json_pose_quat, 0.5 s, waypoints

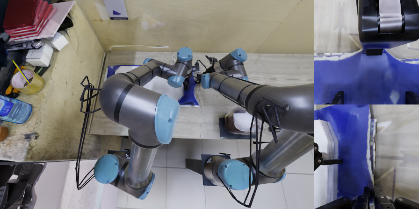R 539 -190 29, -3 47 -88, 4 -88 -47, 9. L 537 -116 14, 1 -18 -98, -100 -2 0, 87. Camera 61 39 892, 34 4 -94, 4 -100 -3
{"right": {"position": [0.539, -0.190, 0.029], "rotation": [0.241, -0.970, -0.024, 0.007], "gripper": 0.009}, "left": {"position": [0.537, -0.116, 0.014], "rotation": [0.061, 0.712, -0.696, 0.064], "gripper": 0.087}}

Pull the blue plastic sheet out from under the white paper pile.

{"right": {"rotation": [0.241, -0.970, -0.024, 0.008], "gripper": 0.000}, "left": {"position": [0.535, -0.116, 0.009], "rotation": [0.062, 0.713, -0.696, 0.062]}}
